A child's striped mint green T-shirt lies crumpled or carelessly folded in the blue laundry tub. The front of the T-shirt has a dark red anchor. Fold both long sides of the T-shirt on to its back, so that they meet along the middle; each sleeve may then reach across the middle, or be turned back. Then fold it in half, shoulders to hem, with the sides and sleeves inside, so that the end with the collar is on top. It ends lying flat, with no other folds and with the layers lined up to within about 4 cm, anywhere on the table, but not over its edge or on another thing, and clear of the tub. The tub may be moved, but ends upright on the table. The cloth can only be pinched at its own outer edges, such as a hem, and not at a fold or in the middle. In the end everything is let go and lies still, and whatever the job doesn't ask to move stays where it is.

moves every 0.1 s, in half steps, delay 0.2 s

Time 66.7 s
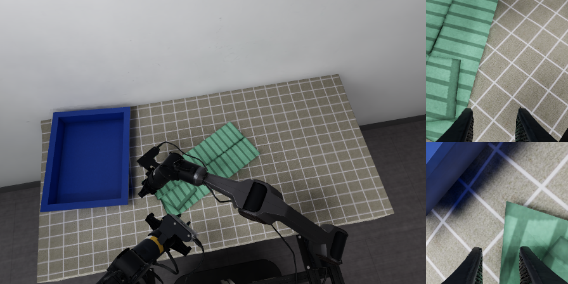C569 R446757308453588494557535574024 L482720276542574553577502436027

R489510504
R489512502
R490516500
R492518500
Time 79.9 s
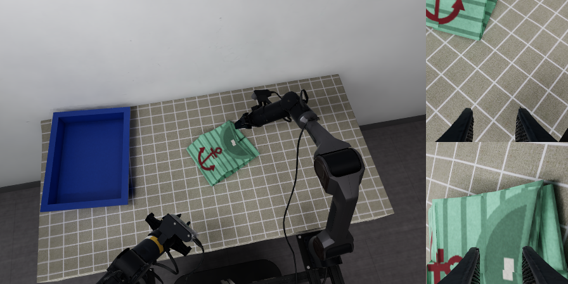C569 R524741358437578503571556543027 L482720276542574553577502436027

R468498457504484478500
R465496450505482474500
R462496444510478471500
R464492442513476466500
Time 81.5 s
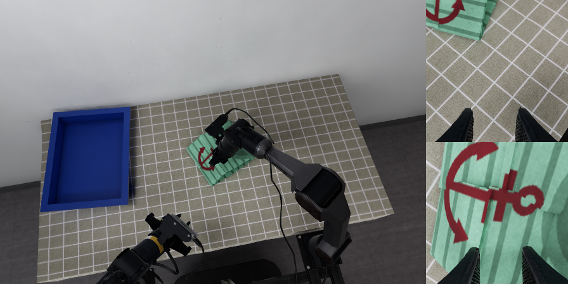C569 R510741331484599506568506573027 L482720276542574553577502436027

R484480497513496498500
R488482500508498500500
R491486504506500501500
R491486504
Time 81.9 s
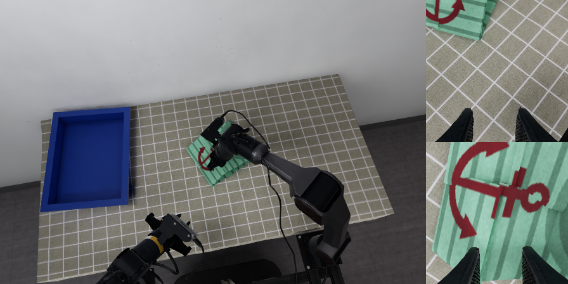C569 R509740329487599510566501575027 L482720276542574553577502436027

R491488504
R491488504
R493490503
R495492503
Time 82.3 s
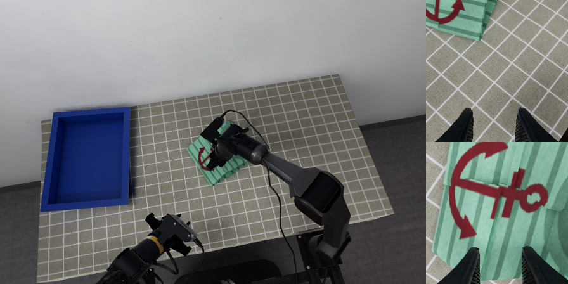C569 R509739330488599511566500575027 L482720276542574553577502436027

R496496501
hold
hold
hold
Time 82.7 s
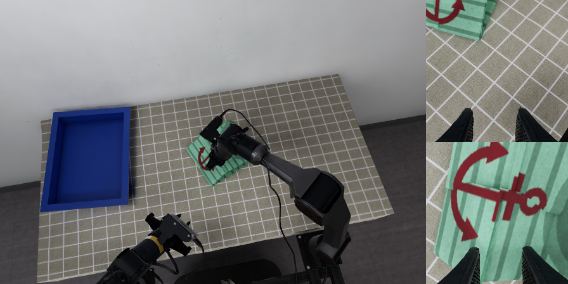C569 R508738330487598512566500575027 L482720276542574553577502436027

hold
R495512503
R493524505
R491536506
R491544506
R493548503
R498546502
R500536498
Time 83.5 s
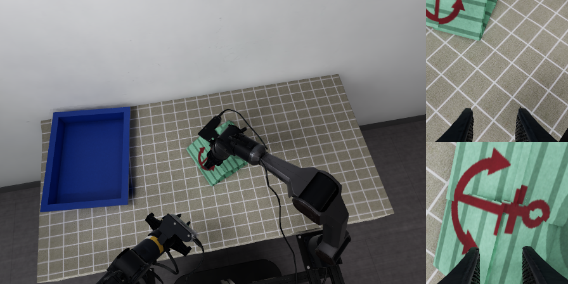C569 R506741331485598514566500575027 L482720276542574553577502436027

R500534498
R500532498
R500536498
R500536498
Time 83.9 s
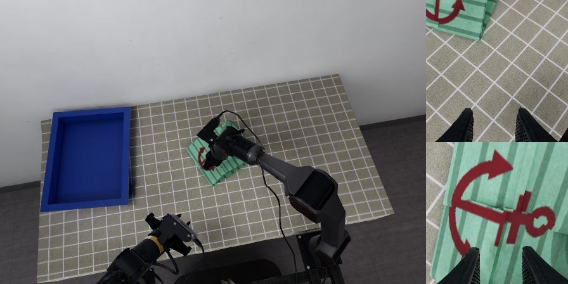C569 R505744332485598514566500575027 L482720276542574553577502436027

R502534498
R503528496
R503522496
R505520495
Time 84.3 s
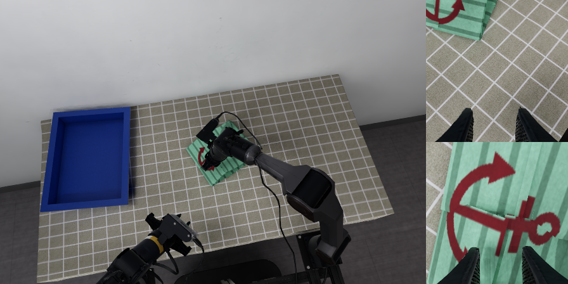C569 R505746332485598514566500575027 L482720276542574553577502436027

R505518495
R505518495
R505516497
R502510498
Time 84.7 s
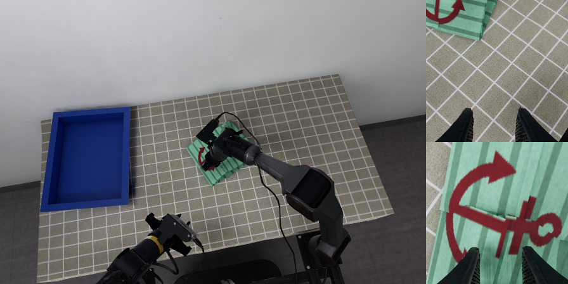C569 R505748332486598513566500575027 L482720276542574553577502436027

R502504498
hold
hold
hold
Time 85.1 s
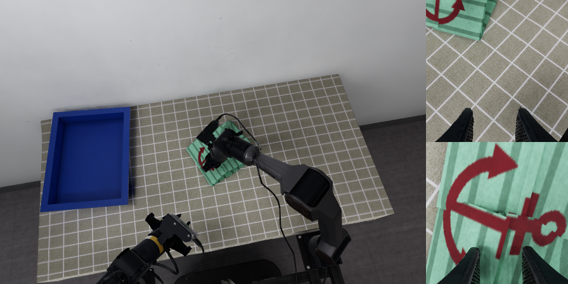C569 R505749332487598512566500575027 L482720276542574553577502436027

R500504502
R502508502
R503514505
R505518505
R506518503
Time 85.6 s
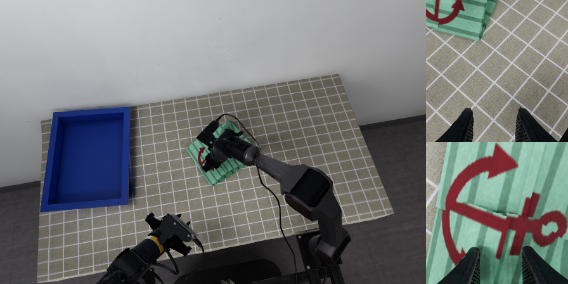C569 R505750332486598513566500575027 L482720276542574553577502436027

R506520501
R506520503
R505518505
R507516507
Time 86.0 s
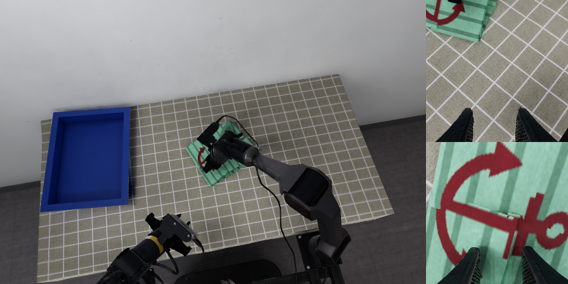C569 R505752331486598512566500575027 L482720276542574553577502436027

R509518508
R509516508
R509518508
R507518507
